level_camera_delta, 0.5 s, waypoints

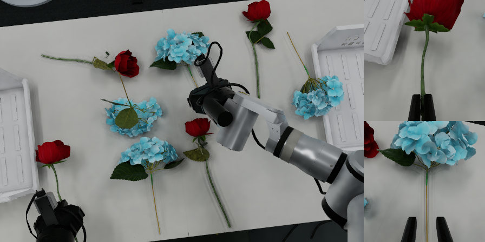R 63 876 232, -27 82 51, 90 2 44, 27. L -335 890 -100, -22 78 59, 94 -1 35, 6. Camera 962, 0 99 16, 100 0 0

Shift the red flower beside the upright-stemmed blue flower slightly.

R500500500500500500501 L502476525498502499494
